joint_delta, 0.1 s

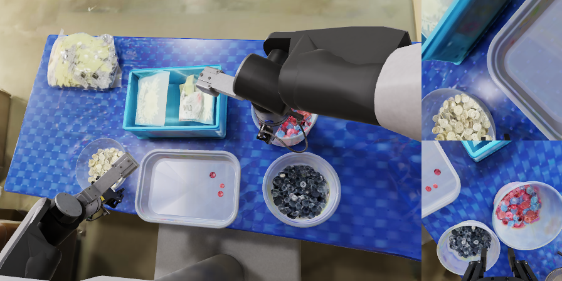R joints 77 42 -118 -99 81 55 -10, 344 -175 207, 5 -3 -100, 86 -50 5, 31. L joints 30 8 6 -92 48 34 -28, 227 255 50, 33 9 -94, -68 -67 -31, 27. Camera 150 -197 869, 24 22 -94, 6 -97 -22

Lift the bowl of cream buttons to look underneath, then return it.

R500500500500500500500501 L492513514515475500523491
